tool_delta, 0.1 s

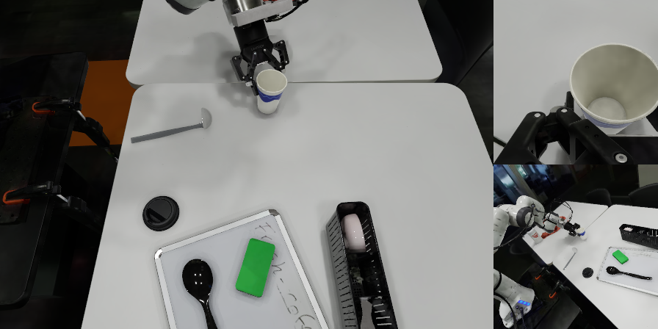R 50 619 535, 33 64 -69, -90 0 -43, 70. Camera 682, -1 89 46, 100 1 0

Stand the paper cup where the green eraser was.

R500500500500500500518
